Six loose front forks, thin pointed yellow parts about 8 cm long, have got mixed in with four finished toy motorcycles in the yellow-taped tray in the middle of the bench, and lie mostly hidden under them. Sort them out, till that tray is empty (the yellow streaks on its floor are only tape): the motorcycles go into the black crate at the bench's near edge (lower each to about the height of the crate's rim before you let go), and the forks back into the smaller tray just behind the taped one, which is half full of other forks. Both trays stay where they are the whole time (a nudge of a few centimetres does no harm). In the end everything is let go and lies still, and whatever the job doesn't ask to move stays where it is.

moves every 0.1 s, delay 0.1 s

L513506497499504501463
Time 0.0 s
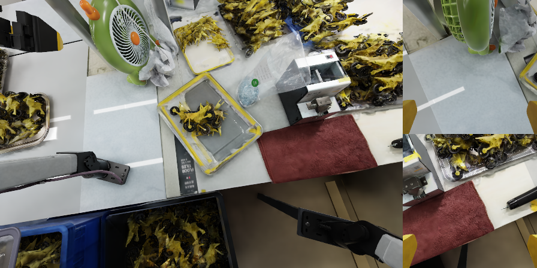C574 R620564275511588546597499477094 L405562322513588546597498475094

L526512494498507502463
L535515492498509503482
L535513490499509503500
L534512490500508503500
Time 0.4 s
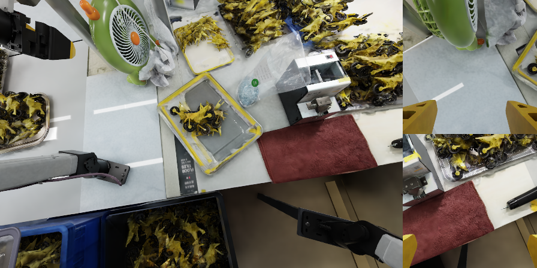C574 R620564275511588546597499477094 L416568320516591539593499463058

L533511490500507503500
L534511490500507503500
L534512490500507502500
L534514492499507503500
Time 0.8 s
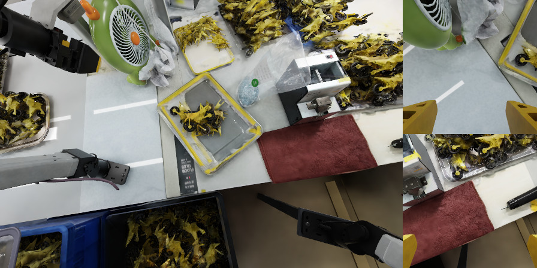C574 R620564275511588546597499477094 L429573316518592535588501452058

L534516492498507503500
L535517493498508503500
L535518493498508503500
L536517493498508503500
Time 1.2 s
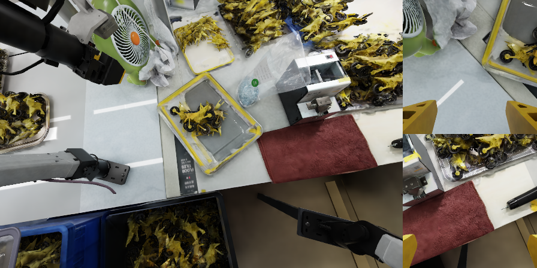C574 R620564275511588546597499477094 L440578313519593531582502443058

L536517493498508504500
L536518493497508504500
L536518493498508503500
L536517494499509502500
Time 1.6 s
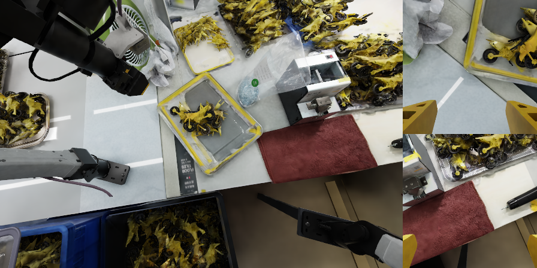C574 R620564275511588546597499477094 L452585310517595524574503433058

L536517494499509502500
L535520493498509502500
L536521494498510502500
L535521494498510502500
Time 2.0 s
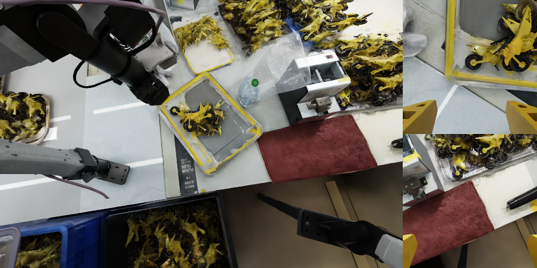C574 R620564275511588546597499477094 L464595307516597518565504424058

L535521493498511501500
L536521494499512500500
L536521494499513500500
L533521494498513500500
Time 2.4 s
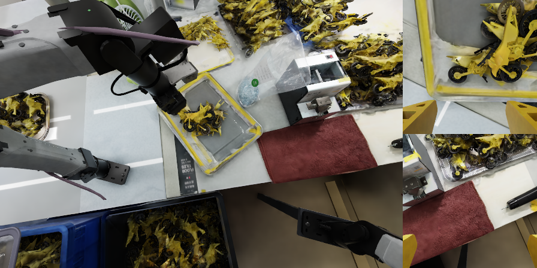C574 R620564275511588546597499477094 L472604305513598515559504419058

L531517494498512500500
L528511496499510498500
L524501498500508496500
L521499499500507496500
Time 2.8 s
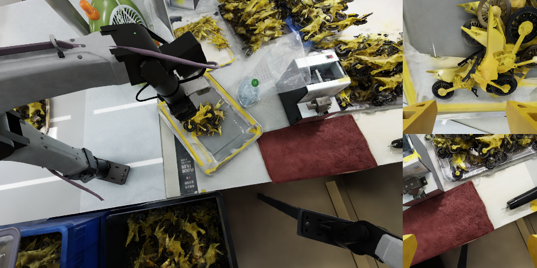C574 R620564275511588546597499477094 L479613303510599510550504414058

L521499499500507496500
L522500499500507497500
L521500498500506497500
L520499499500506496500
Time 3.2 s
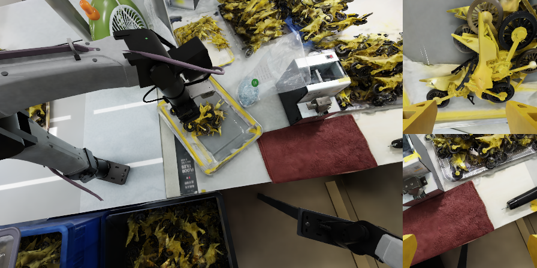C574 R620564275511588546597499477094 L481615303509599509547503412058

L519498499500505496500
L519498499500505496500
L520498499500505496500
L518496499500505496500
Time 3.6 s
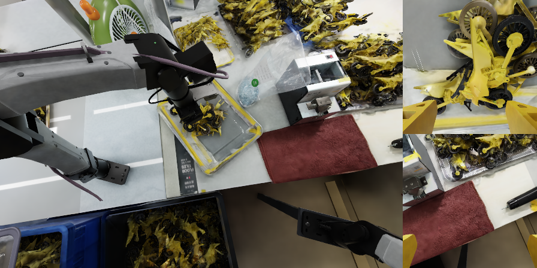C574 R620564275511588546597499477094 L483618302509599508545503411058

L516494500500504496500
L514492500500504496500
L514492500501503496500
L513492500501503496500
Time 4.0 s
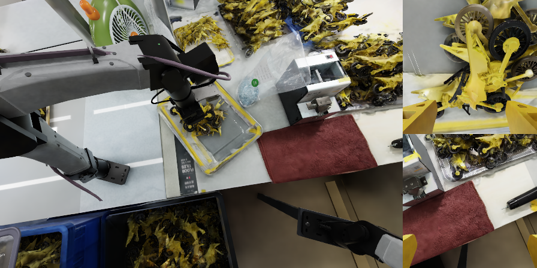C574 R620564275511588546597499477094 L484618302509599507544503410058

L513493500500503496500
L510494500500503497500
L506497500
L503499499
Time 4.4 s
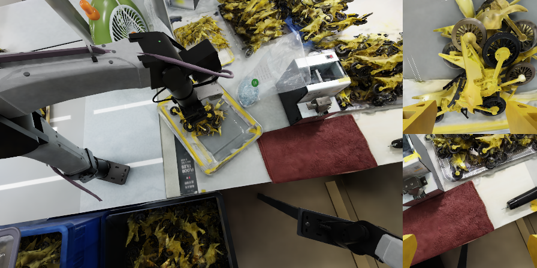C574 R620564275511588546597499477094 L487616302512599508542502409058

hold
hold
hold
hold
L508500500499495501514
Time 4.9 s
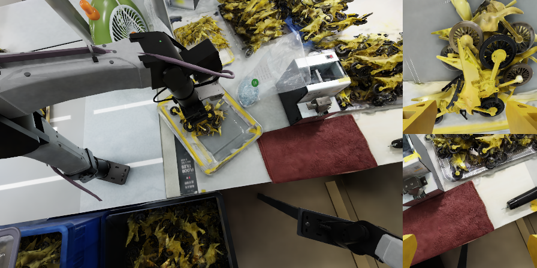C574 R620564275511588546597499477094 L487616302513599507541501409058

L516500500497492502514
L521502499496488504507
L521503498495485504500
L516509498496486504500
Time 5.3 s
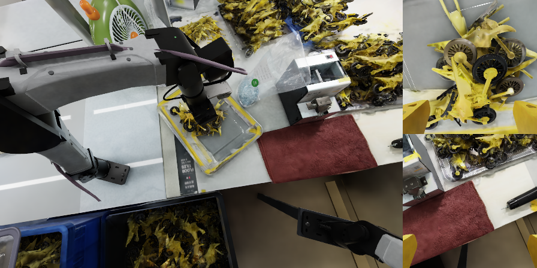C574 R620564275511588546597499477094 L493616302510599505545500411070

L511514499496489505500
L503513499497492505500
L499514499498494504500
L497511499498495504500
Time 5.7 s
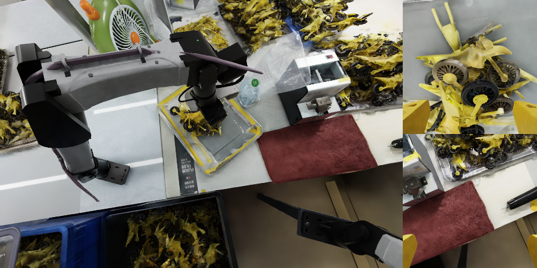C574 R620564275511588546597499477094 L498621302505600503552500415070

L496511498498496504500
L496512498498497505500
L495509498498497504500
L496508499499497503500
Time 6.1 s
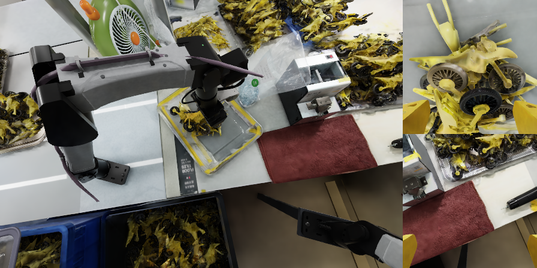C574 R620564275511588546597499477094 L498624302502600501553500415070

L496508499499497503500
L495510498498497504500
L495510498498497504500
L497506499499497503500
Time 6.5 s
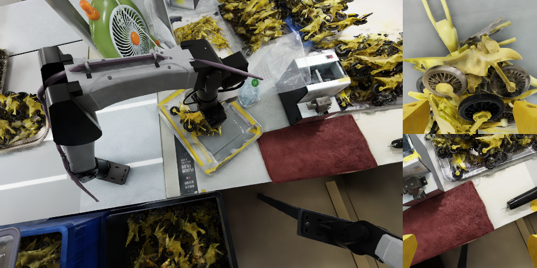C574 R620564275511588546597499477094 L497627302500600500553500415070

L497502499500497502500
L497501499500497501500
L497501499500497501500
L495501499500497502500
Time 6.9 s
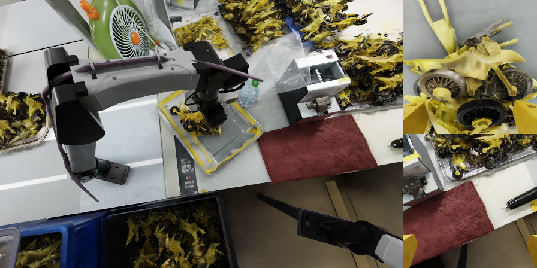C574 R620564275511588546597499477094 L498627302500600500553500415070

L496501499
L497501500
L497501500
L497501500
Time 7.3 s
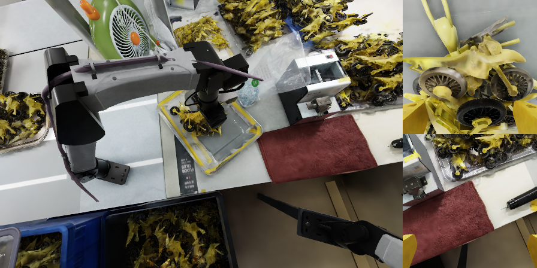C574 R620564275511588546597499477094 L497627302500600500555500417070

L498501500
L498501499
L498501499
L498501499
L498501499
L498501499
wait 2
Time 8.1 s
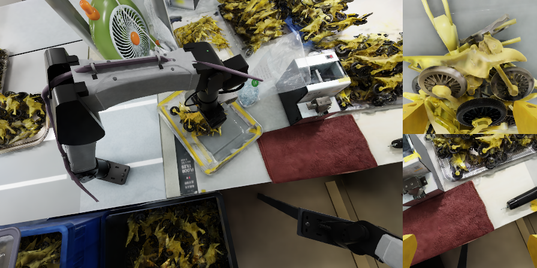C574 R620564275511588546597499477094 L497627302499600499555500417070

hold
hold
hold
L500499500500500500460
L500499500500500500460
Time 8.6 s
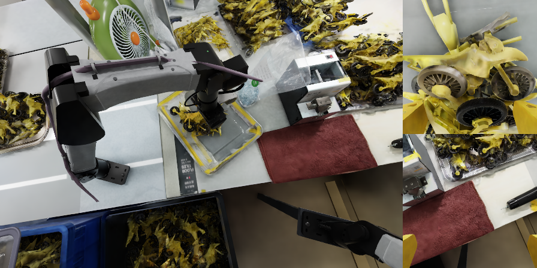C574 R620564275511588546597499477094 L497627302499600500555500417063

L500499500500500499460
L501499500499500499460
L500499500499500500460
L505482502502500495490
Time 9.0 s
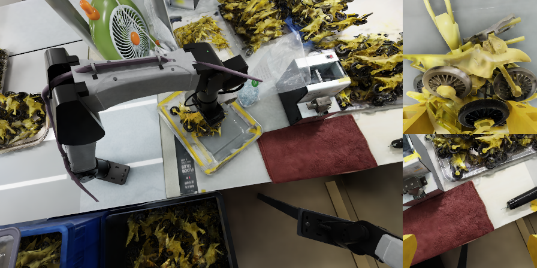C574 R620564275511588546597499477094 L497627302498600500555501417056

L510465505504500490490
L515449507507500486490
L519435509509500482490
L517446509507500484490
L513462507505500489490
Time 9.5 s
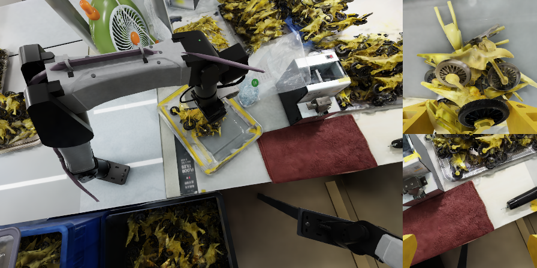C574 R620564275511588546597499477094 L499618303507600504555500417056

L509477505503500493490
L508484504502500495490
L508484504502500495490
L508484504502500495490
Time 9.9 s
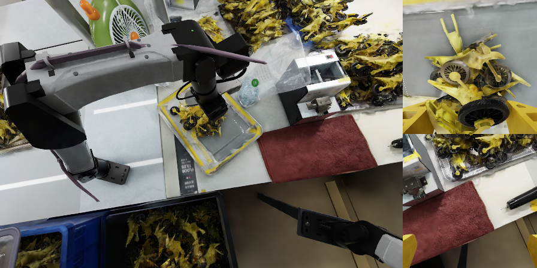C574 R620564275511588546597499477094 L500614303510599506555499417056

L506486504502500495490
L504491502501500497490
L502493501
L502494501
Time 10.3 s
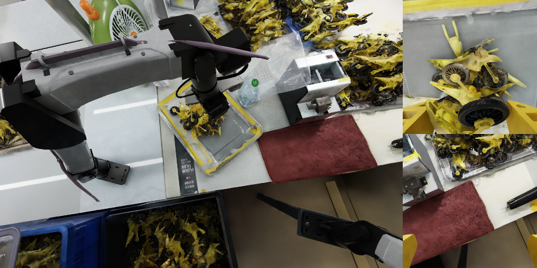C574 R620564275511588546597499477094 L501612304513599507555499417056

L501496501
L501497501
hold
hold
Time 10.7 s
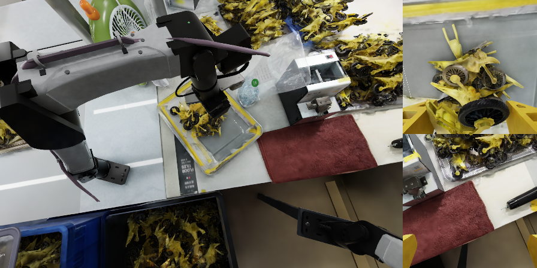C574 R620564275511588546597499477094 L501611304514599507555498417056

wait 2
L498501486
L496502472
L494504459499500502490
L492510454498500505490
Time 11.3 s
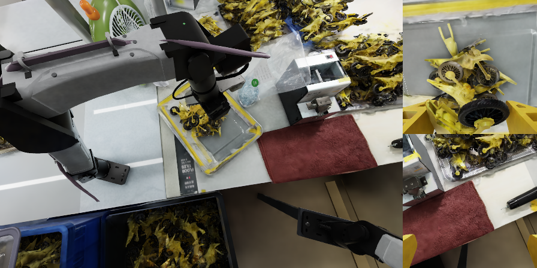C574 R620564275511588546597499477094 L502607298517598508554497416056

L491516456498499506490
L489518458499498506490
L489516458499497505490
L489514459500497505490
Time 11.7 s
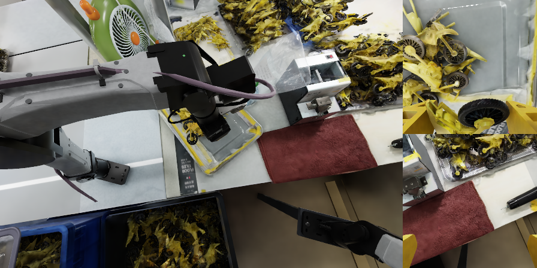C574 R620564275511588546597499477094 L500609282515599504552496415056

L489513460500496505490
L489515461501496505490
L489516461501496505490
L488516462501497505490
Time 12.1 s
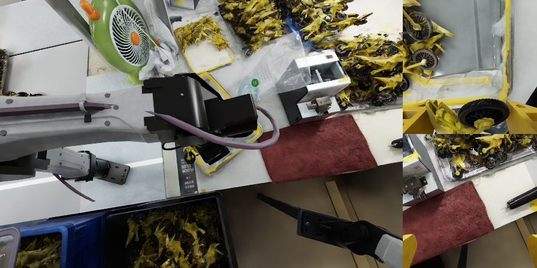C574 R620564275511588546597499477094 L499609268513599503552496415056

L488515463501497506490
L488515463502496506490
L488515462502496506490
L485516463502496506490
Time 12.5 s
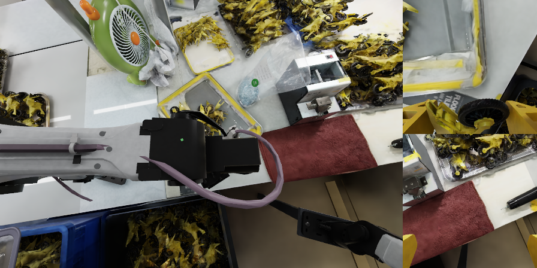C574 R620564275511588546597499477094 L499610253513599502552495415056

L484516464502496506490
L484516464502496507490
L485515464502496507490
L486515464503496506490
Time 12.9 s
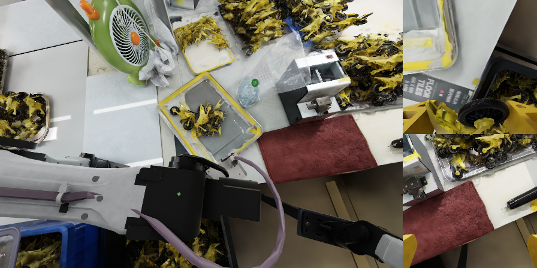C574 R620564275511588546597499477094 L497610241511599501552495415056

L489516464503496506490
L491517464503496506490
L493517464503497506490
L494520463503497506490
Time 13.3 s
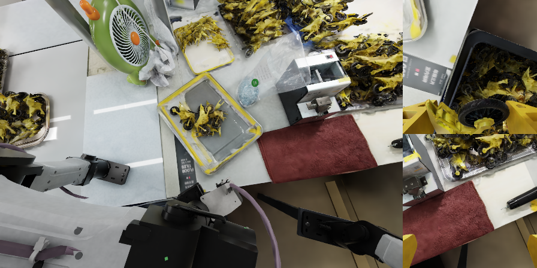C574 R620564275511588546597499477094 L494610227510600500552494415056

L494522463503497507490
L494523462503496507490
L494526463503496506490
L494530463503497506490
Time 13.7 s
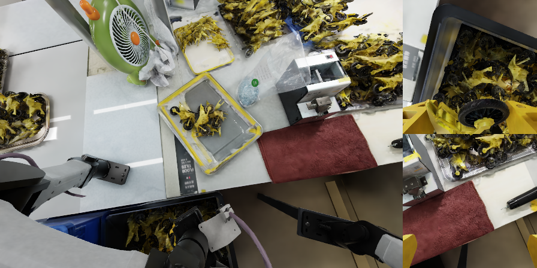C574 R620564275511588546597499477094 L492611212508600499553495415056

L493537466503497507490
L494542468503497507490
L494549474503497507490
L496553477502497506490
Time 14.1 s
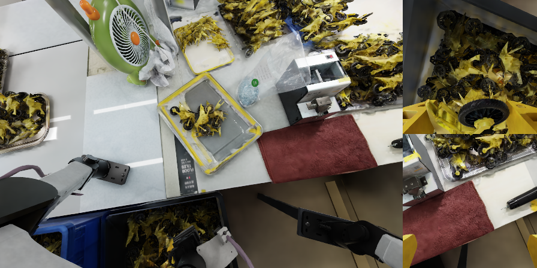C574 R620564275511588546597499477094 L491618201505600499553497415056

L495554485503498506490
L491555493504498507490
L487554499505499509490
L486547503505499509490
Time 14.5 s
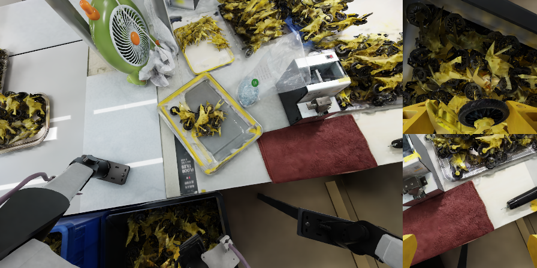C574 R620564275511588546597499477094 L493626196507600497554494416056

L486545504505499509490
L486543504505499508490
L486543504505500508490
L485543505506500508490
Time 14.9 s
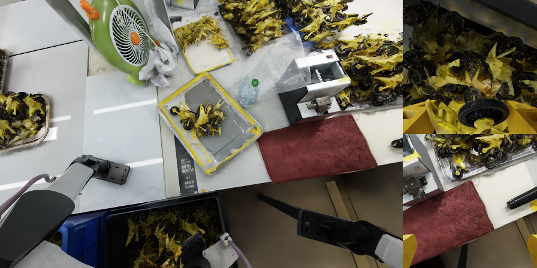C574 R620564275511588546597499477094 L493630195506600497555494417056

L485542505506500508490
L485541505505500508490
L484541506505500509490
L484540506505500509490
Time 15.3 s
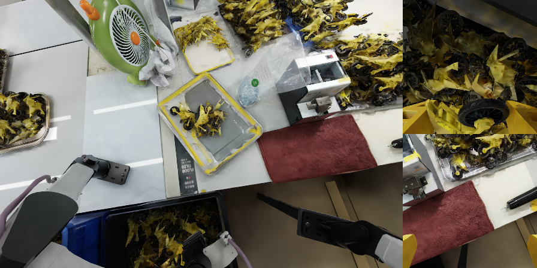C574 R620564275511588546597499477094 L493633195506600497555494417056

L485537506506500508490
L485534507506500508490
L485532507505500507490
L485532506505500507490
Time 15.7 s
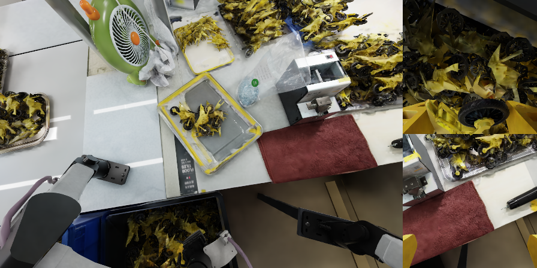C574 R620564275511588546597499477094 L493635195505600497555494417056

L485531507505500508490
L485530507505500507490
L487526506505500506490
L492516503503500504490
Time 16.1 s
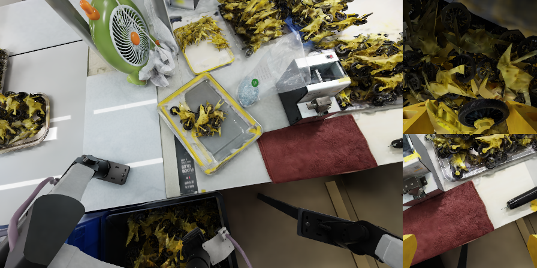C574 R620564275511588546597499477094 L490641196500600500555500416056

L498505500
hold
hold
L499501500500500500524
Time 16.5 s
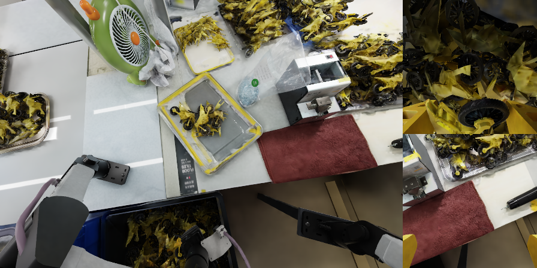C574 R620564275511588546597499477094 L489642196499600501555501416056

L499501500500500500524
L499501500500500500520
hold
hold
